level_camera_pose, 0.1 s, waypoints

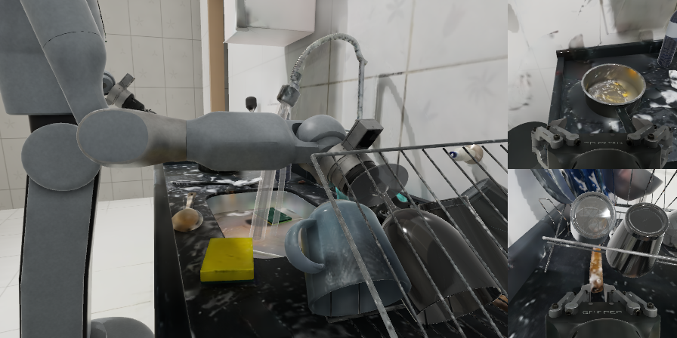R 254 214 346, 42 52 -74, -87 0 -49, 20. L -330 86 1169, 79 60 17, 20 2 -98, 102. Camera 245, 0 20 98, 100 0 0
R564554336542552426413500451020 L418521542579560517520502402102

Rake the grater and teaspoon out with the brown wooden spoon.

R577556334536554424410500457000
